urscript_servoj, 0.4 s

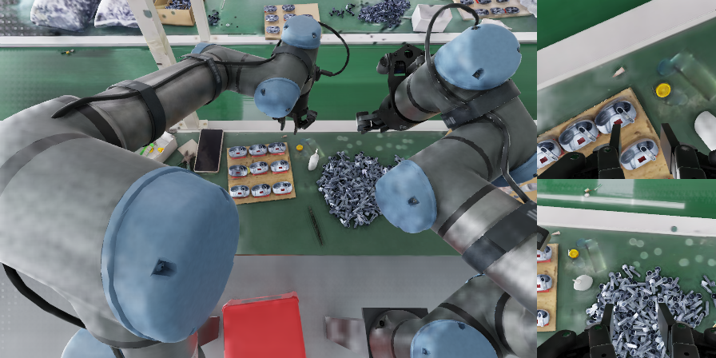R joints -58 -72 -124 -54 81 24, 450 -232 252, 37 4 -93, 9 -100 0, 40. L joints -112 -117 -89 -63 92 -1, 556 -50 114, 2 2 -100, -36 -93 -2, 35. Camera 72 2 759, 44 1 -90, 0 -100 -1
servoj([-1.0146, -1.2486, -2.1726, -0.9507, 1.4111, 0.4244]) # right
rq_move(138) # right
servoj([-1.9479, -2.0433, -1.5530, -1.1012, 1.5996, -0.0243]) # left
rq_move(152) # left

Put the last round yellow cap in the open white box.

rq_move(139) # right
servoj([-1.9914, -2.1400, -1.5059, -1.0644, 1.5752, -0.0856]) # left
rq_move(151) # left
